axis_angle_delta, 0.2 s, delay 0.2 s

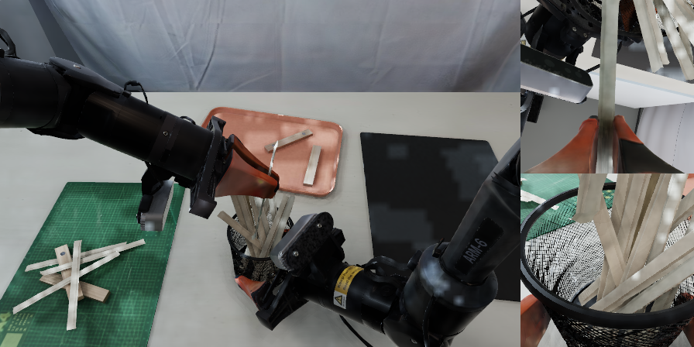R 253 -17 36, 57 69 -45, 77 -64 -1, 87. L 263 -15 183, -7 -87 -49, 98 3 -19, 6. Camera -12 -14 483, 70 1 -72, 0 -100 -1

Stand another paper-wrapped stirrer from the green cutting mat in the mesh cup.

right position: 0.0 0.0 0.0; rotation: 0.76 -0.20 0.62 0.1; gripper: 7.8
left position: 0.0 0.2 -6.5; rotation: -0.42 -0.50 0.76 1.5; gripper: 0.0
